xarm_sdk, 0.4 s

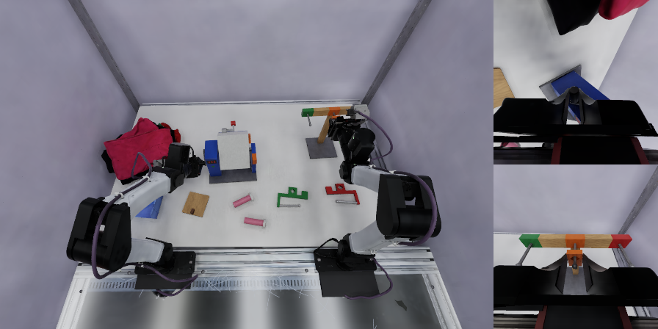R 460 -315 203, 100 4 1, 4 -100 0, 30. L 352 212 91, 65 3 -76, 76 4 65, 18. Camera -114 14 860, 51 1 -86, -1 -100 -2
right.set_servo_cartesian([459.9, -315.1, 203.1, 18.3, -89.6, 163.9])
right.set_gripper_position(301)
left.set_servo_cartesian([351.9, 211.5, 91.1, 139.3, 0.3, 92.9])
left.set_gripper_position(181)

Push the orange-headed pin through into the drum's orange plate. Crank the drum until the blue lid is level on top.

right.set_servo_cartesian([447.6, -314.1, 204.8, 19.2, -89.6, 163.0])
right.set_gripper_position(0)
left.set_servo_cartesian([364.1, 211.4, 83.1, 141.0, 0.2, 92.9])
left.set_gripper_position(0)
